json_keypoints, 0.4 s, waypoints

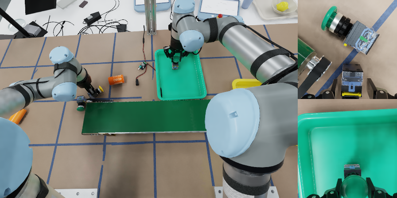R 735 -127 81, 0 0 -100, 1 -100 0, 40. L 577 324 32, 0 0 -100, 77 63 0, 49. Camera 184 -18 792, 41 5 -91, -1 -100 -6
{"right": {"points": [735.9, -126.3, 200.6, 735.1, -96.8, 80.4, 735.8, -156.8, 80.7]}, "left": {"points": [576.7, 323.9, 152.2, 603.5, 345.7, 32.1, 549.9, 301.7, 32.2]}}

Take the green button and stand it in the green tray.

{"right": {"points": [735.4, -126.2, 192.4, 734.4, -116.7, 72.4, 734.6, -136.9, 72.5]}, "left": {"points": [576.8, 323.9, 146.5, 603.5, 345.6, 26.5, 550.1, 301.7, 26.6]}}
